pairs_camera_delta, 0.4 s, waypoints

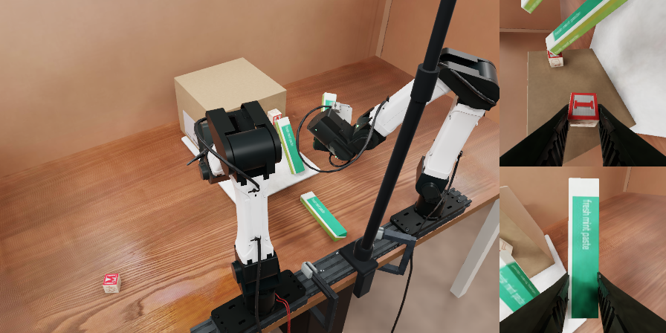R 215 -91 1231, -8 -26 96, 98 15 12, 33. L -26 -57 1175, 33 -28 90, -19 91 36, 31. Camera 844, -1 -76 -65

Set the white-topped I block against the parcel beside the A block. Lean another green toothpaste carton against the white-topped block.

R: position x=-35 y=+18 z=-47 rotation rx=+9.3 ry=-7.0 rz=-10.9 grip=-33 | L: position x=+23 y=-11 z=+9 rotation rx=+7.8 ry=+11.2 rz=-0.8 grip=-31
